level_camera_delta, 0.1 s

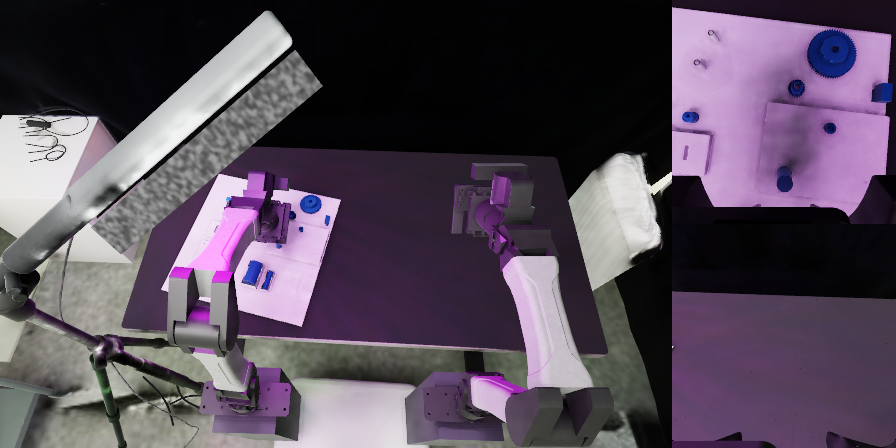R 282 759 440, 0 66 75, 100 0 -1, 73. L -174 915 473, 8 91 40, 99 -2 -14, 42. Camera 998, -2 87 50, 100 2 0

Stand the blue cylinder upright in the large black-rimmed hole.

R500500500500500500500 L500501508501498502501
